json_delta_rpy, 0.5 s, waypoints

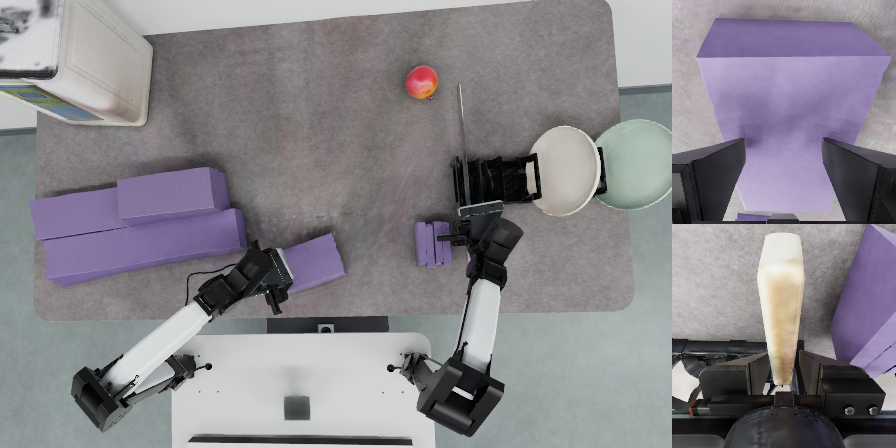R 353 -432 42, 56 0 -83, -4 100 -3, 31. L 239 10 72, 11 -36 -92, 95 30 0, 54. Camera 282 -216 1059, 7 10 -99, -3 -99 -10

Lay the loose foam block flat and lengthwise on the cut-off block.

{"right": {"position": {"x": -23.4, "y": 36.5, "z": 73.7}, "rotation": {"roll": -0.2, "pitch": 1.2, "yaw": -0.1}, "grip": 0.35}, "left": {"position": {"x": 7.2, "y": 23.4, "z": 97.5}, "rotation": {"roll": 1.1, "pitch": 0.4, "yaw": 0.5}, "grip": 0.59}}
